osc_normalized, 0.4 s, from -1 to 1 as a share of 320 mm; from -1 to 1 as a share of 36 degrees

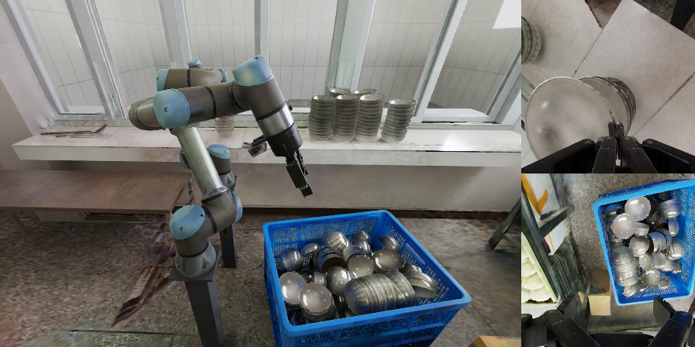R 372 -343 288, 46 -1 -89, 3 100 0, 88. L -102 702 205, 25 23 -94, -74 -59 -34, 3. Camera 269 -833 612, -3 86 -51, 100 3 0

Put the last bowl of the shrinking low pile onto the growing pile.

[0.000, 0.000, 0.000, 0.000, 0.000, 0.000, -1.00, 0.000, 0.000, -0.073, 0.000, 0.000, 0.000, 0.99]
